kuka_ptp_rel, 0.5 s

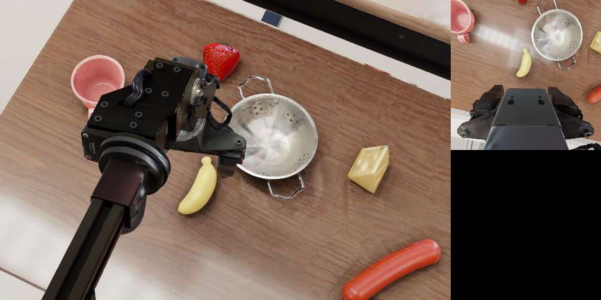R joints 6 -5 25 -1 68 -8, 264 27 153, 6 -2 -100, 25 -97 3, 56. Camera 60 -95 771, 33 14 -93, 39 -92 0

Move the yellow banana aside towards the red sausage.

PTP_REL {A1 -0.95, A2 12.91, A3 5.46, A4 1.33, A5 -15.35, A6 12.07}
GRIP(47.0)
